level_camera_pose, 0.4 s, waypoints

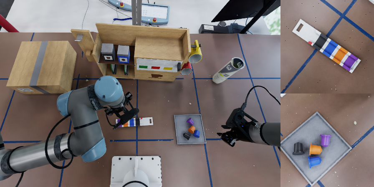R 412 658 50, -14 98 11, 64 0 77, 43. L -87 668 169, 0 100 6, -77 4 -63, 67. Camera 811, 2 94 34, 100 -2 0
R603665262486598511564500577043 L478667292500600506423504437067

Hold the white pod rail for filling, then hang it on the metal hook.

R603665262487598511564500577043 L482682276500600500497500400067
